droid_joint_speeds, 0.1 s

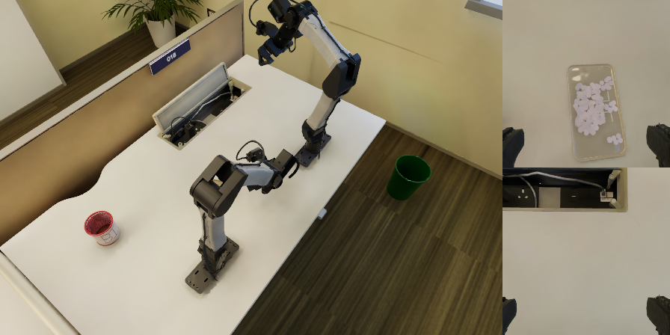R joints -14 76 98 -84 -7 -12, 273 -355 316, 48 1 -88, 0 -100 -1, 81. L joints -94 94 50 -21 -39 -64, 81 -37 75, 61 -36 -71, -41 -91 12, 75. Camera -343 553 1095, 36 -47 -81, -79 -61 0

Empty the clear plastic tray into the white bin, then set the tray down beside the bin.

[0.00, 0.00, 0.00, 0.00, 0.00, 0.00, 0.00, -0.04, 0.09, 0.01, 0.11, -0.04, 0.01, 0.07]
